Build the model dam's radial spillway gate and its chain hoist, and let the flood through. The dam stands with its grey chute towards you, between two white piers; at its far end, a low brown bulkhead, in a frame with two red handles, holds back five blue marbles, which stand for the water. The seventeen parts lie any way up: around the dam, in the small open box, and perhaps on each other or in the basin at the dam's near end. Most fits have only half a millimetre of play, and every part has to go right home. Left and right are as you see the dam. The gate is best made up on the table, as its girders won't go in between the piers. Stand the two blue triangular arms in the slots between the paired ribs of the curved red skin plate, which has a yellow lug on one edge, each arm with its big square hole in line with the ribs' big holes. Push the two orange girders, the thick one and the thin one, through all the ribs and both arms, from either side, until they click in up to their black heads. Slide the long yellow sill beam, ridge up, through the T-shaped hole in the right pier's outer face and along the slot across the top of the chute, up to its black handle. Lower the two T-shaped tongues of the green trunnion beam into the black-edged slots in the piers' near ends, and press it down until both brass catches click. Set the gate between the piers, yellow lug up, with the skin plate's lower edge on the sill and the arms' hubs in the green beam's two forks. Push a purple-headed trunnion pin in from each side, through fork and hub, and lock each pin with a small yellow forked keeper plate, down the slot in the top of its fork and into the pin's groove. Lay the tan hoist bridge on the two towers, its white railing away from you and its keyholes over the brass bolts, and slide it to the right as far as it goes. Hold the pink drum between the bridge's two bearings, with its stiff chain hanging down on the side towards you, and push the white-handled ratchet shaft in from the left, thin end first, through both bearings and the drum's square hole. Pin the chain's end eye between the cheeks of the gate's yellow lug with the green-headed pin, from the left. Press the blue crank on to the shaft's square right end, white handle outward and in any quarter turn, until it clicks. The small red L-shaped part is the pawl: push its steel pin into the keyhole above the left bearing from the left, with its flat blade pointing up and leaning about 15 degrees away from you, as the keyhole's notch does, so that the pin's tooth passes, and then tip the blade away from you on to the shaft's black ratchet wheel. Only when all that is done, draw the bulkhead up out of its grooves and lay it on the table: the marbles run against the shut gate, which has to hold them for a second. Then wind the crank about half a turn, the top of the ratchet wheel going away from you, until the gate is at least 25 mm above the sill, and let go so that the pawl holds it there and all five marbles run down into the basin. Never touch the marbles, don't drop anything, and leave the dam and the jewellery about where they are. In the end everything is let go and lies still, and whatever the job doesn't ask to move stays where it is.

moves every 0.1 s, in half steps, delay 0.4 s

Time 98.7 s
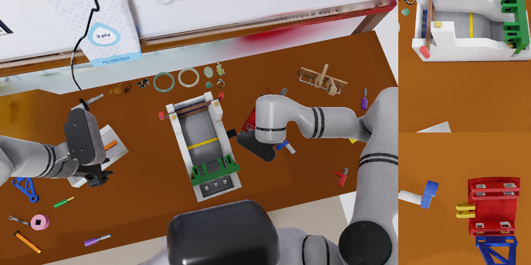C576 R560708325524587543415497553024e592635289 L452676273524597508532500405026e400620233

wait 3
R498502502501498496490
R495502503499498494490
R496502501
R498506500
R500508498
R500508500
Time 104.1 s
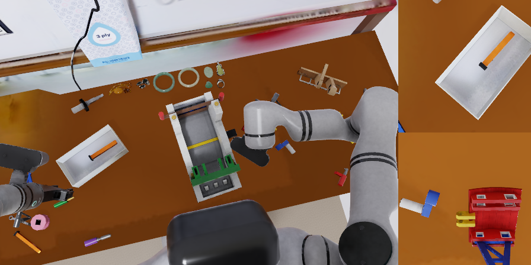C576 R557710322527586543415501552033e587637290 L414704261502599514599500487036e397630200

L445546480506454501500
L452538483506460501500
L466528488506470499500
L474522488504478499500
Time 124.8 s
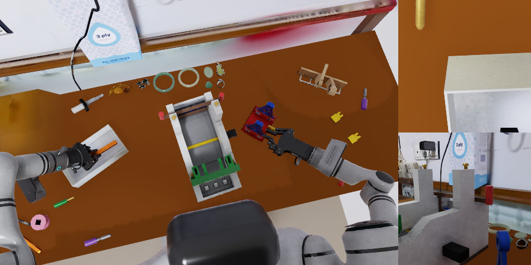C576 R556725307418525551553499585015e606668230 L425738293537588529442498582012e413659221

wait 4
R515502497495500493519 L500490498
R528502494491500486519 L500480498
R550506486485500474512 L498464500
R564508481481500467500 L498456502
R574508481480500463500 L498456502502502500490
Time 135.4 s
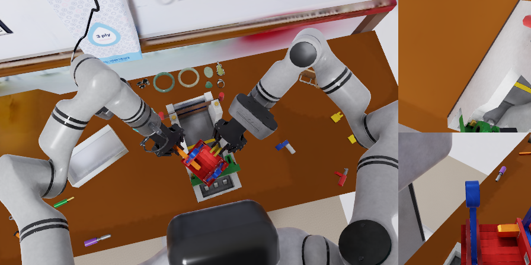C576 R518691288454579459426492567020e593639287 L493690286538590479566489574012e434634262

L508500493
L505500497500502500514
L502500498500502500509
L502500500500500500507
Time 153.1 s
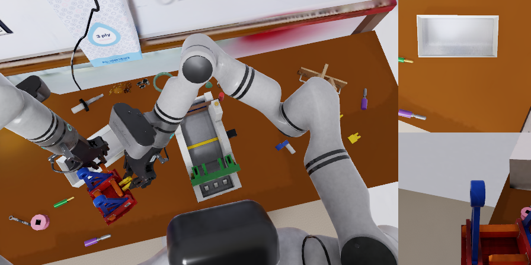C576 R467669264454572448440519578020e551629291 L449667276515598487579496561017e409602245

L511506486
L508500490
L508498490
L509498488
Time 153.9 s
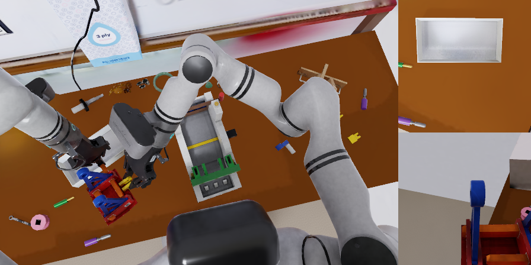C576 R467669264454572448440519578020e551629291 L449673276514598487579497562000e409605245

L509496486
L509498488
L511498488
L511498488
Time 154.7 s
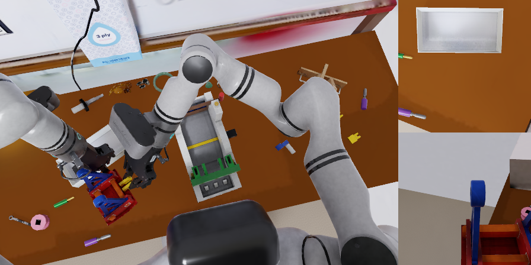C576 R467669264454572448440519578020e551629291 L453672271514598487579497562000e408604244

L503500495
L503500495
L503500495
L503500495
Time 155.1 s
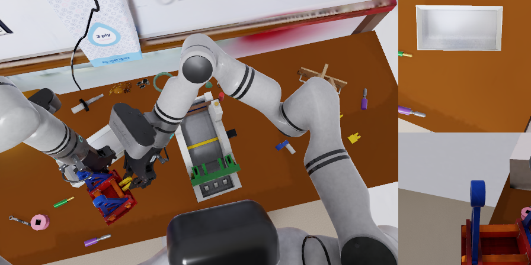C576 R467669264454572448440519578020e551629291 L453672271514598487579497562000e408603244

L503500497
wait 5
L495502505
L489504512
L489504514
L489504514
R515486495496504501490 L490502510
R528472494493508503490 L492502508
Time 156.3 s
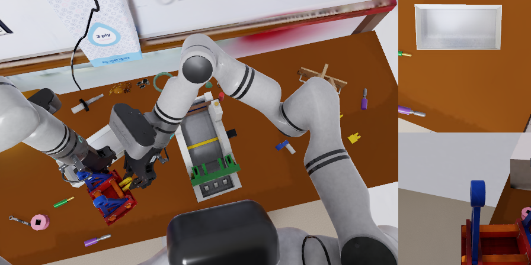C576 R467669264454572448440519578020e552629291 L453672271514598486579497561000e408604244

R542454497489512504490 L492502507
R554444498485516505490 L492500507
R561430501478526507490 L492500507
R566420506472532508490 L492500507
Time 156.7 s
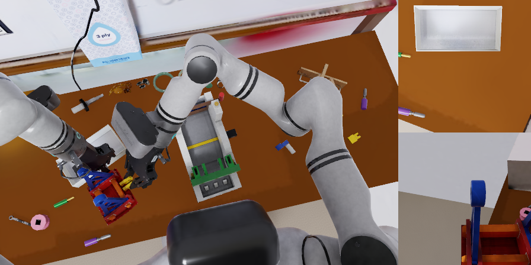C576 R469667264452571448442519579020e554630292 L453673272515598486579497561000e408604244

R543424518463540510490 L495500505
R523434528455546510490e571548477
R508446537453546510490e555556471
R499452541450544512490
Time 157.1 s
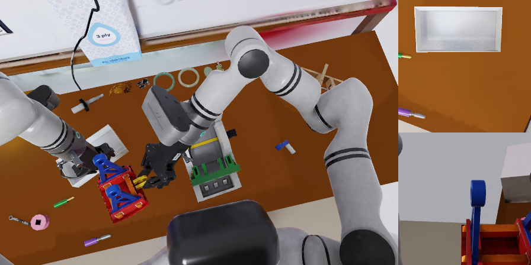C576 R479654263441561447454529584020e569633293 L452673272515598486579497561000e408604244

R496460548448544511490
R496464554448542511490
R499470561448542511490
R500474566446542513490
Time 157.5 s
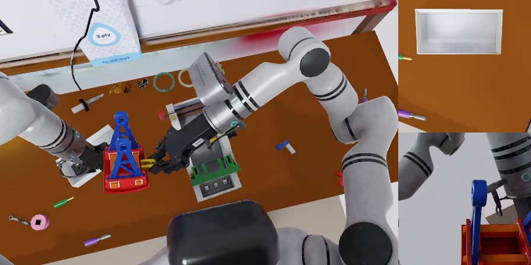C576 R483640270421540454480554582020e583641289 L452673273514598487579497562000e408604244

R504486573444540512490
R510492576444540512490
R515500581444540512490
R519506580446538513490e506544446
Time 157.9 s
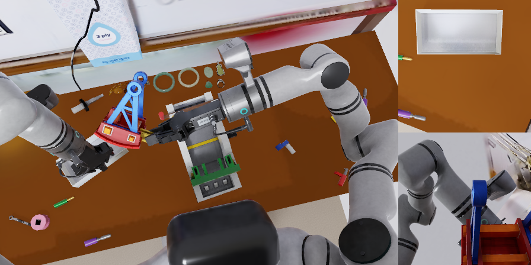C576 R483633282406519471498581558020e591651281 L452673273514598487579497562000e408604244

R525518581446538515490e502544443
R529522582445538517490
R537536582443538516490
R542540579446538515490
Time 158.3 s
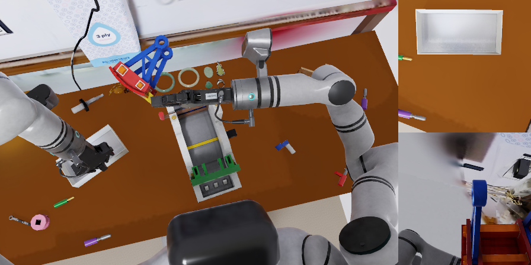C576 R485632299400504495503598519020e596659271 L452673273514598487579497562000e408604244

R547552574445538517490
R552558571447538517490e495528439
R556568562447538517490
R558570554451538516490
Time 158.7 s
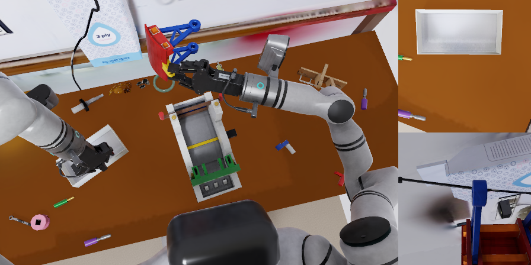C576 R492638318403497524491597478020e597666259 L452673273514598487579497562000e408604244

R559576546453536516490
R561578540455536517490
R561582528457536517490
R561584522460534516490e479514448
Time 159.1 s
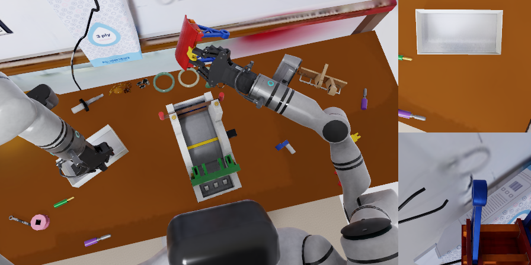C576 R504651332414501551469578446020e597671248 L452673273514598487579497562000e408604244

R559588513460534516490e478510450
R560588507460534514490
R558588496462534514490
R556588490464534515490e458506450
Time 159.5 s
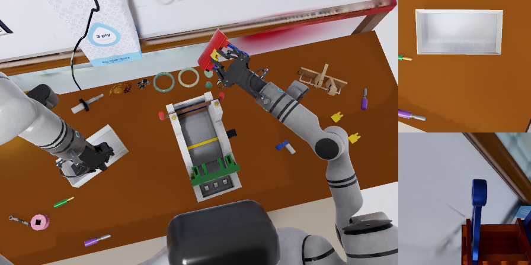C576 R518669341430513570444552435020e593675236 L452673273514598487579497562000e408604244

R547588482466534515490e467502454
R544582479471530510490
R536572477473526510490
R529566478475524511490
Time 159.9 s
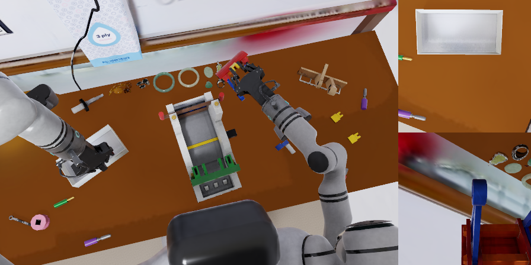C576 R531688342447529580424526441020e585677226 L452673273514598487579497562000e408604244

R521554480482520506490
R518544483485516503490
R508534490491508502490
R499528496
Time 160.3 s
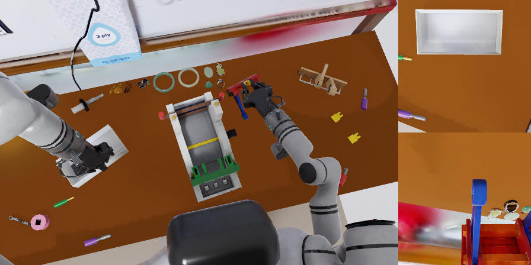C576 R541705338462543582411506455020e579677218 L452673273514598487579497562000e408604244

R496512499e520498500
Re518498502
R498494502
R496494501
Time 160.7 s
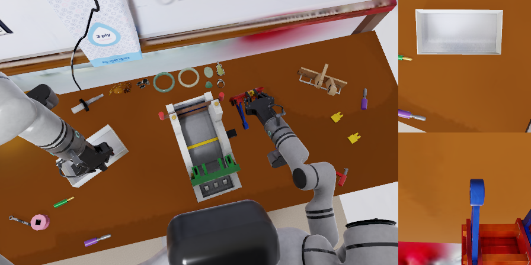C576 R544715335469550581407500464020e578677216 L452673273514598487579497562000e408604244

R496494501
R496494501
R496496501
R496498501
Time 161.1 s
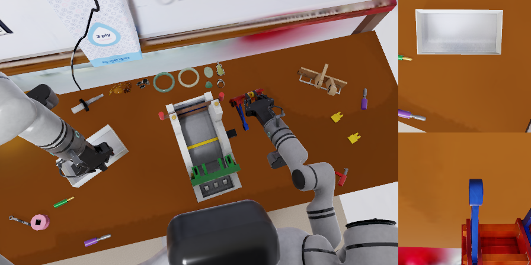C576 R544716335469550581407500464020e580677216 L452673273514598487579497562000e408604244

hold
hold
hold
R500504500
R500508500
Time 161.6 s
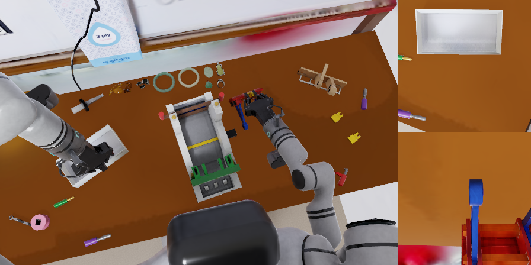C576 R544716335469549581407500464020e581677216 L452673273514598487579497562000e408604244

R500512498
R500512498e525496506
R500512498e531496507
R506512501
R506508501500500498514
R502504498500502500511
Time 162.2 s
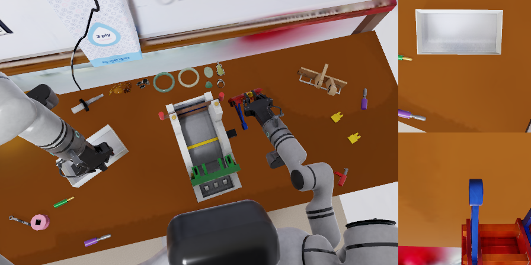C576 R543717335468549581407499464020e581677216 L452673273514598487579497562000e408604244

R502504498498502500509
R501508496e508498502
R503506497e512498503
R505506497
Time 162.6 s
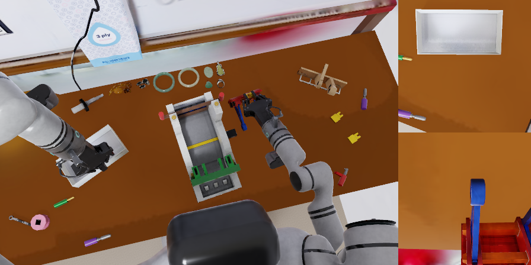C576 R544718335468548582407500464025e584676217 L452673273514598487579497562000e408604244

R504504499
R502506498
R500504498
hold
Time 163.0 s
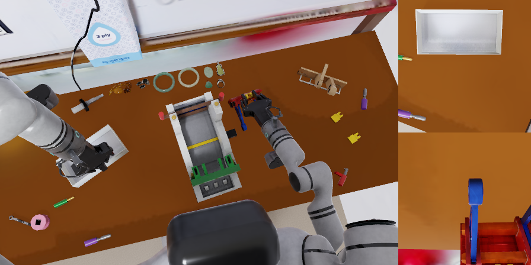C576 R543718335469549582407500464030e585676217 L452673273514598487579497562000e408604244

hold
hold
R505490485
R511480468
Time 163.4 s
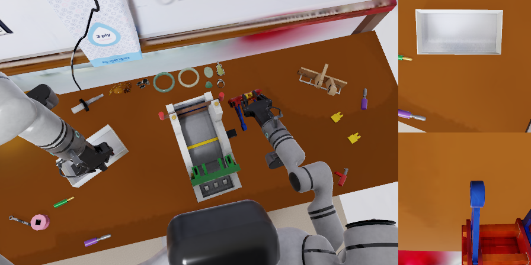C576 R544718335469549581406500465030e585676217 L452673273514598487579497562000e408604244

R500476471487492503500e557484511
R482476480474482505500e583484561
R475474494472476498500
R472480498466478497500
